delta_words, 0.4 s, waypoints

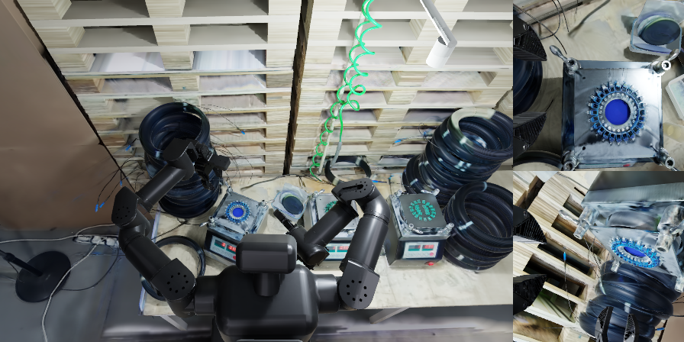R 94 1131 565, -48 31 82, -50 -87 3, 35. L -179 1127 723, 22 98 -1, -40 8 -91, 58. Camera 1518, 0 82 57, 100 0 0

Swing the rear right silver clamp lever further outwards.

done
